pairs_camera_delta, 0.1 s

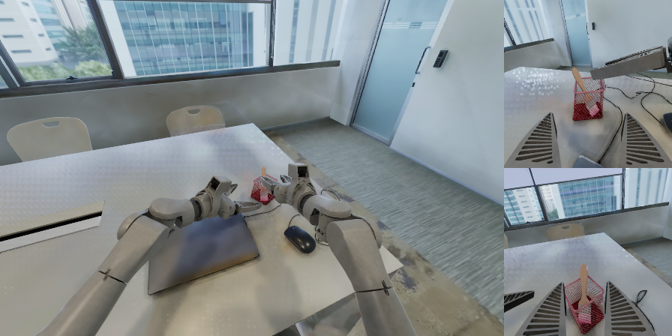R 78 39 765, -31 -23 92, 95 -6 30, 71. L -18 104 761, 59 -5 81, 72 48 -50, 119. Base. Camera 614, -1 -82 -58

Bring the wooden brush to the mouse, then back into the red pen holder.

R: position x=-1 y=-1 z=+4 grip=-1 | L: position x=+4 y=-1 z=+4 rotation rx=+0.1 ry=+0.4 rz=+0.3 | base forward=+0 left=+0 turn_left=+0.0
